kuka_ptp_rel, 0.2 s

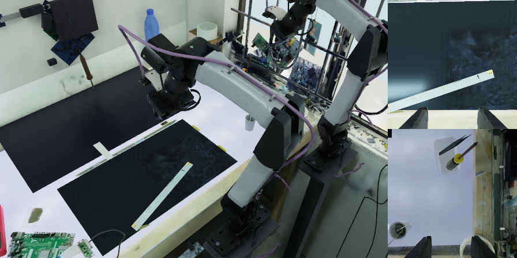R joints -10 82 97 -77 -5 -9, 318 -260 302, 47 0 -88, 1 -100 0, 27. L joints 12 74 89 -79 5 11, 271 262 295, 45 1 -89, 0 -100 -1, 33. Camera -308 659 870, 56 -49 -67, -66 -75 0

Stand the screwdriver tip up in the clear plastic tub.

END
